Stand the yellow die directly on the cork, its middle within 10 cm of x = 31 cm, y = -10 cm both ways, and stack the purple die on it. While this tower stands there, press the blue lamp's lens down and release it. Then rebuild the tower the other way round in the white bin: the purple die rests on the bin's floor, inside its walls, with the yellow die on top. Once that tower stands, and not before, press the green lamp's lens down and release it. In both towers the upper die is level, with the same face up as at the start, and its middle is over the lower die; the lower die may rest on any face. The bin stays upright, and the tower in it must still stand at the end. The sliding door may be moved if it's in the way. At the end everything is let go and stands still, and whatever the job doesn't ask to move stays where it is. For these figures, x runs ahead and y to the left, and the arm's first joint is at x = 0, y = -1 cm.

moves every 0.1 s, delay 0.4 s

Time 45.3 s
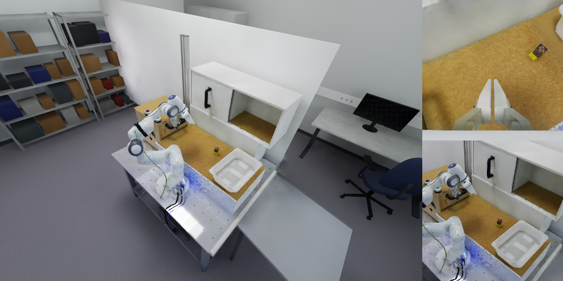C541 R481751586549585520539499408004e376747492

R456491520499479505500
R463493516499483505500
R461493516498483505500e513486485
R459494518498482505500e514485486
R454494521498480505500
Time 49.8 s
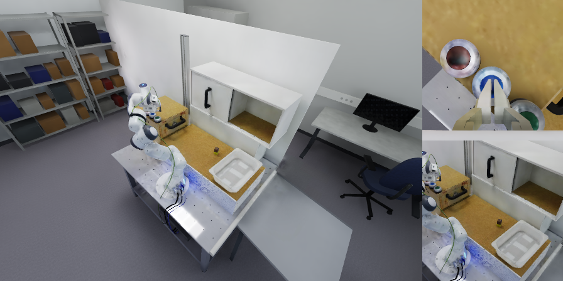C541 R375752627500595532600499503004e398720492

R497509501503497500500
R497509501503497500500
R498508502503497500500
R498509502503497500500
R498509501503497500500
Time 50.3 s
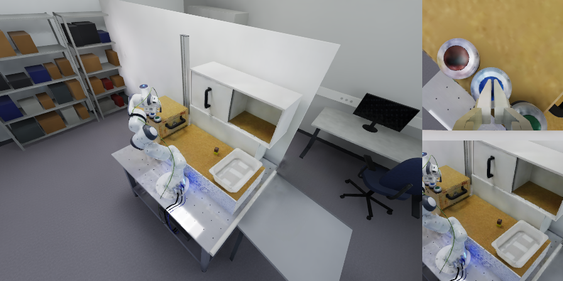C541 R375754627499595531600500504004e397720492

R498509501503497501500
R498508501504497501500
R498508501503497500500
R498508500503497500500
R499508500503497500500
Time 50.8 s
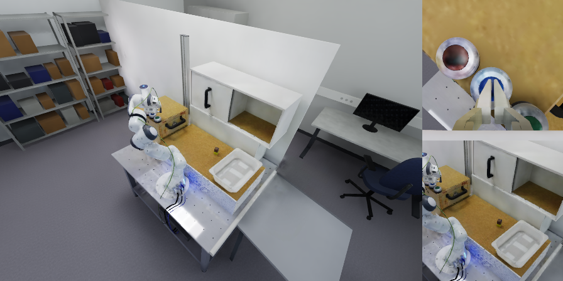C541 R375755627499595531600500504004e397720492

R499508499502498500500
R501509498
R501509498
R501509498
R501509498
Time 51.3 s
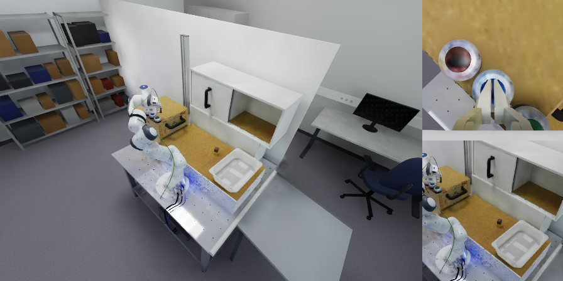C541 R374755628498594534600500505004e397721492

R501494497
R501479497
R515464492
R528451487498501500500
R541458483496502499500
R546471480496503499500
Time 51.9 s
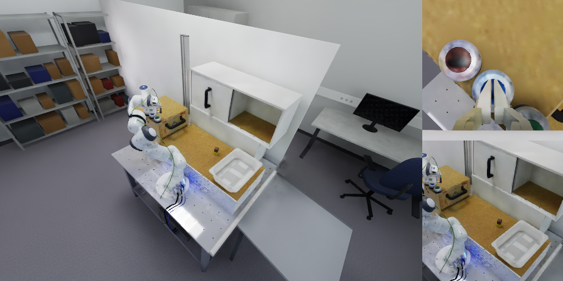C541 R374755628498594534600500505004e396721491

R547486479495503499500
R536495483496502499500
R537500482496502499540
R540501480496502498540
R547501477495503498540
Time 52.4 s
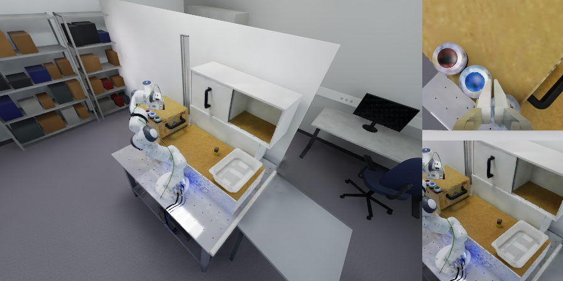C541 R385743625499594534600501502004e399720490

R539500480496502498530
R540501480496502498516
R541502479496503498500
R546503476496503498500
R538502479496503498500e505500489
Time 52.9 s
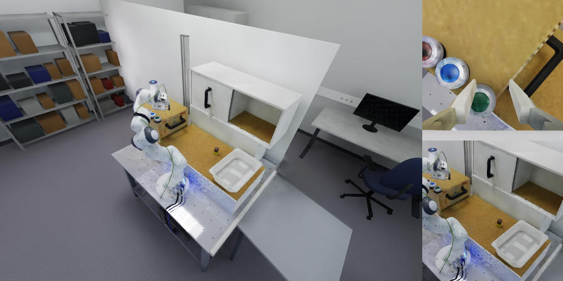C541 R399742621499595530600502498057e401719488

R539503478496502498500e506499489
R540504477496503499500
R545505475495503499500
R537505479496502499500
R538505479496502499500
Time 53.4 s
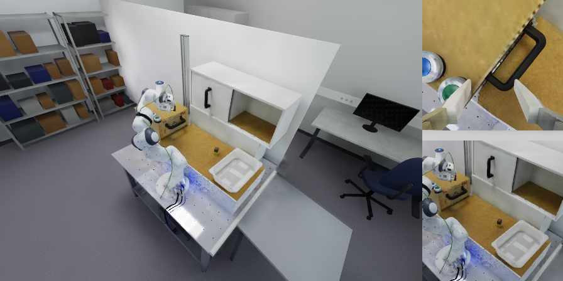C541 R413742616500596527600501494067e402718486

R539506477496502499500
R544507475495503498500
R537506478496502498500
R538507478496503499500
R540508477495503499500
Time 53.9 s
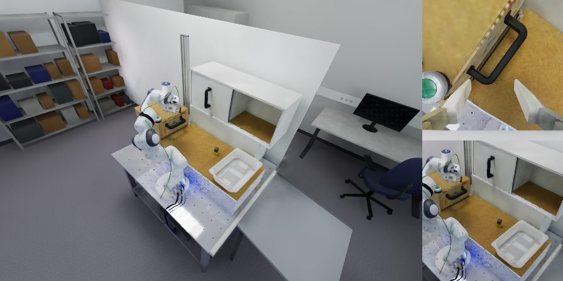C541 R427743611501597525599502490067e404718484

R545509474495503499500
R537507478495503499500
R539508477495503499500
R541509477495503499500
R546510475495503499500
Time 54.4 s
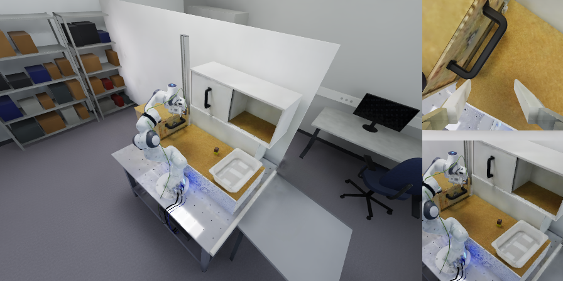C541 R440745605501598522599502486067e405718483

R538509478495503499500
R538510477495503499500
R539511476495503499500
R544512474495503499500e504496503
R537510478495503499500e504496503
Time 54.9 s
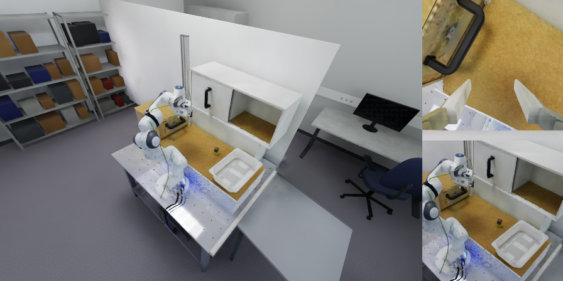C541 R452748600502598519598502483067e405717483

R538512479496503499500
R540514480496503499500
R545516479495503499500
R539513483496502499500
R540515484496502500500
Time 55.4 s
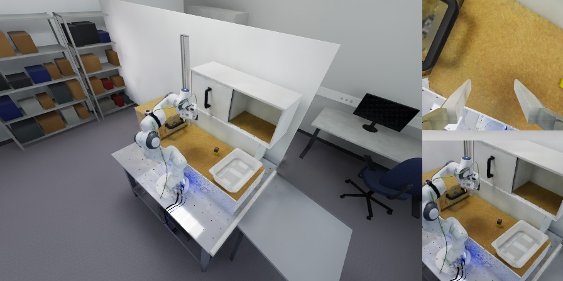C541 R467751592502599516598501478067e406716483

R541516483496503500500
R546518480496503499500
R538515483497502499500
R538517482497502499500
R540518481496502499500
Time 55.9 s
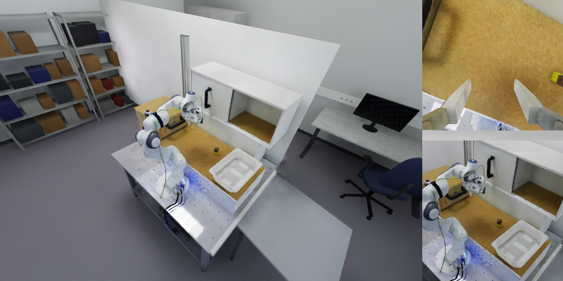C541 R479756586502599512597501474067e407715485

R544520479496503499500
R537517483496502500500
R538518482496502500500
R540519481496502500500
R544521478496503500500
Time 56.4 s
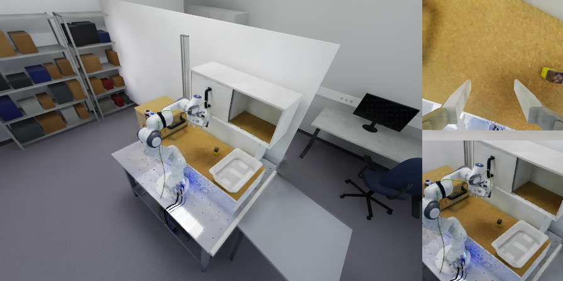C541 R490761581502599510596501471067e409713487

R536517482496502500500
R537518481496502500500
R539519480496502500500
R544521478496503500500
R536518481496502500500
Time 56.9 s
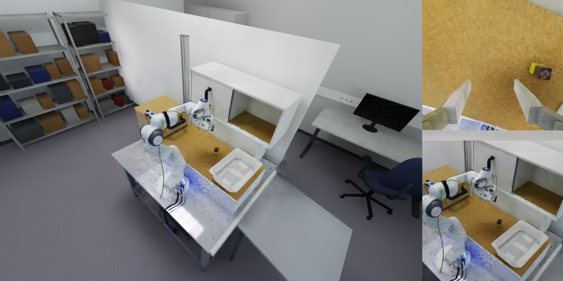C541 R504767574501600507594502467067e413710491

R537521481496502500500
R537523481496501500500
R541526480496501500500
R533522483496501500500
R531524484497501500500
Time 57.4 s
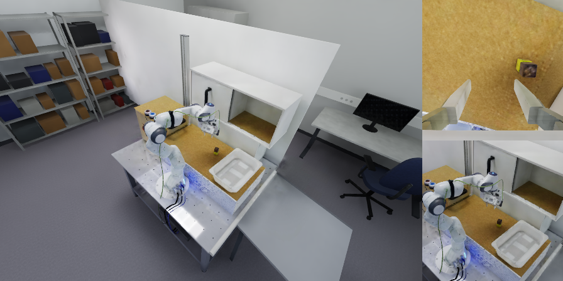C541 R516773568500600505593502463067e418707495

R528525486497500500500
R526525486497500499500
R524523487497500499500
R518517489
R515515491
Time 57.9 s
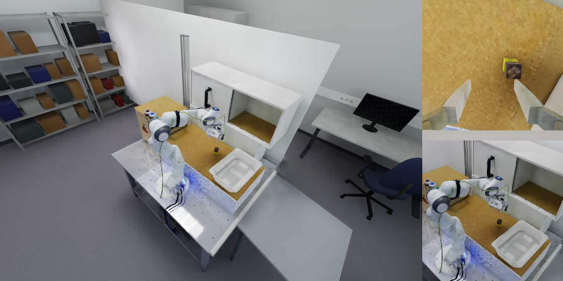C541 R527781563499600503592502460067e425705499

R513513492
R513513491
R512513491
R512513491
R512513491
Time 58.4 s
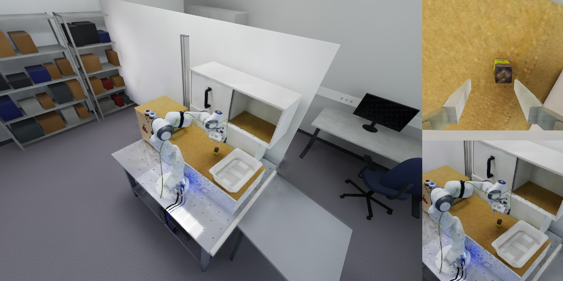C541 R532787560499600502591501459067e429703501

R512513491
R510512492
R509509493
R507507493
R507505494
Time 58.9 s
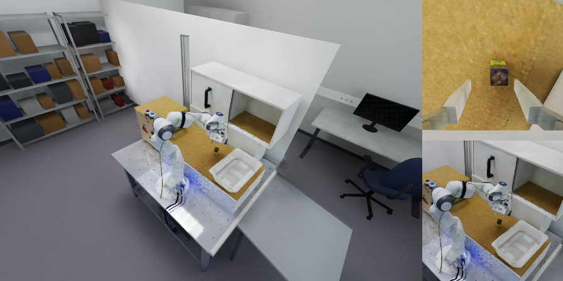C541 R534790560500600502591501459067e431703502

R506504494
R506504494
R505504495
R504503496
R502502498
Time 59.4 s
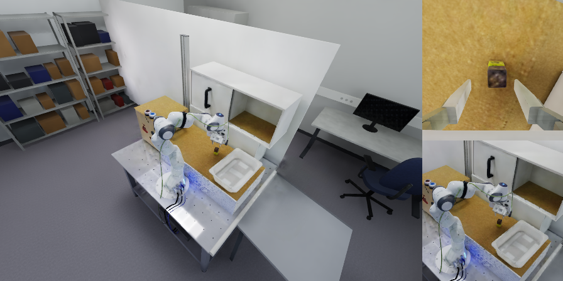C541 R535792559500600502591501459067e432703502

hold
hold
hold
hold
R500509501
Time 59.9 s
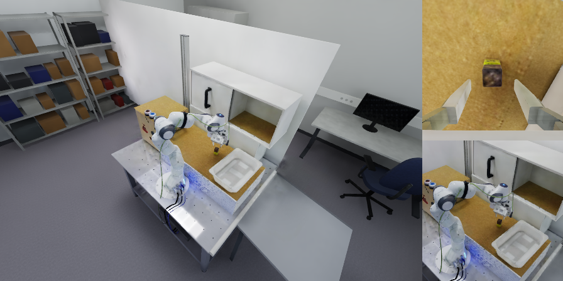C541 R537793558500600500592500460067e433702502

R500518501
R499519500
R498522500
R498520501
R499517501
R499515501
R499512502
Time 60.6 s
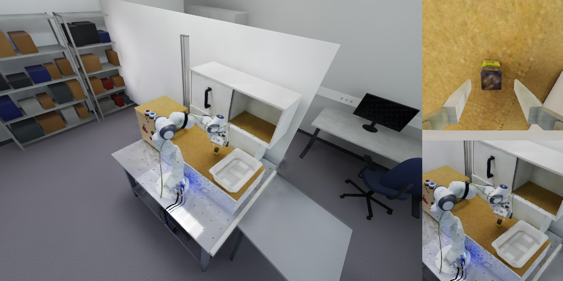C541 R537797557501600500592500460067e434702503

R499510502
R499510502
R498510502
R498510502
R498508502499500501493
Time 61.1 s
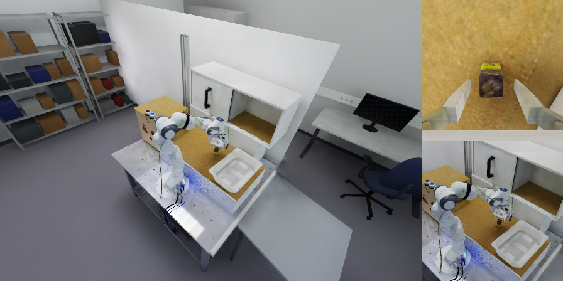C541 R537803557500600500592500460067e436702504

R498505502499500501493
R499502502
R499501503
R499500503
R499500503
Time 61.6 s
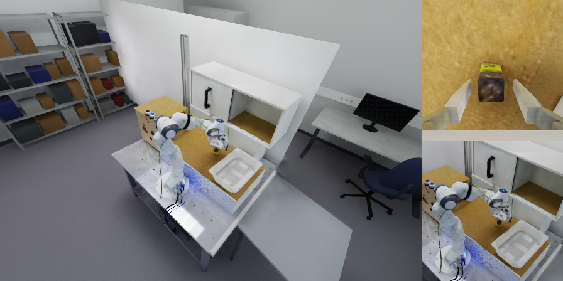C541 R537806557500600500592500460063e437702504

R500500502500500500492
R500500501500500500492
hold
hold
hold
hold
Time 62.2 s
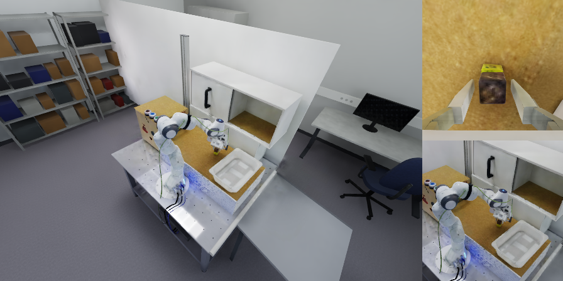C541 R537806557500600500592500461055e438702504

R501499501500501500460
R501499501500501500460
R501499501500501500463
R501499501500501500465
R501499501500501500465
R500499501500501500465
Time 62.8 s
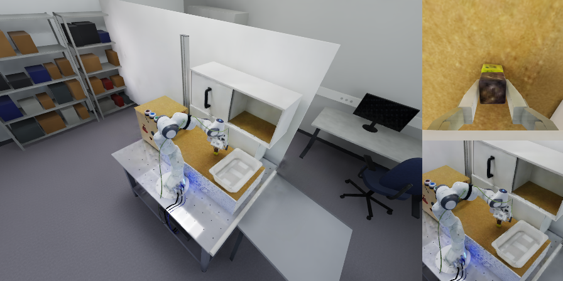C541 R537806557500600500592500461037e438702504

hold
hold
hold
hold
hold
R501486498500499500490
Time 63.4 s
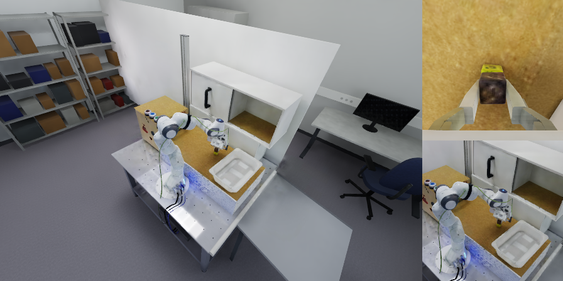C541 R537806558500600500592500460036e438702504

R502471496
R509454485500495500490
R514441472500491501490
R519446462500488501490
R521456457500486501490
R521468456500485501490
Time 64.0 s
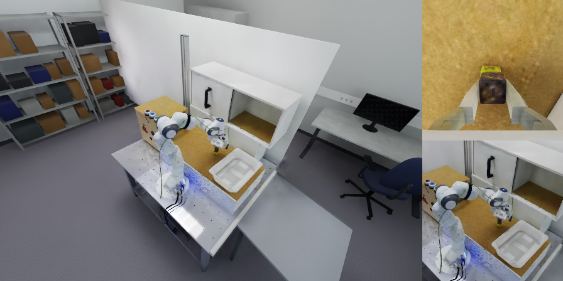C541 R538804558500600500592500460036e438702504

R513480467500488502490
R514486467500487502490
R516489466499486502490
R521489461499484502490
R517492467499487503490
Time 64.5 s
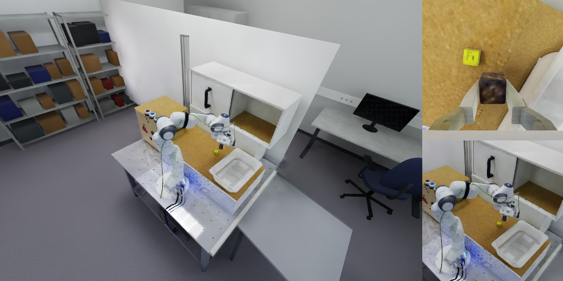C541 R547786547502600500595498470036e436702502

R519493466500487503490
R521494465500486503490
R524494461500484503490
R519495467499486503490
R520497466499486503490
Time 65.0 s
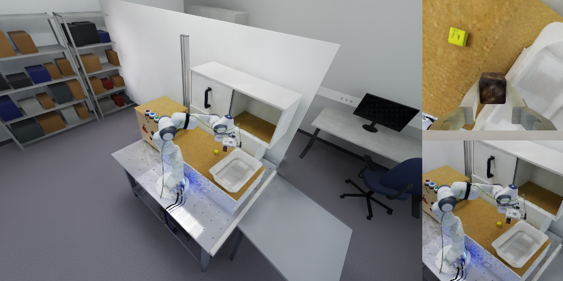C541 R553782536503600500598497481036e438702501

R521498465499485503490
R524499461500484503490
R519500467500487503490
R519507467500487503490
R519514468500486503490
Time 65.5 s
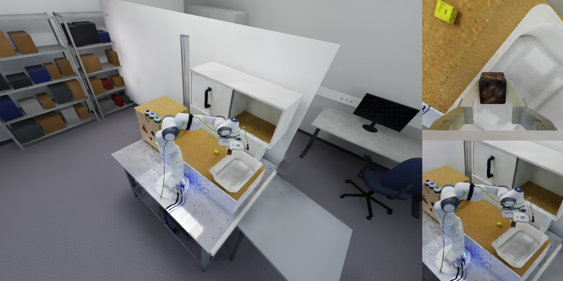C541 R563780524502600500600498496036e444701501

R521520465500485502490
R518517472500488501490
R516526477500490501490
R514533482500491500490
R513540484501491500490
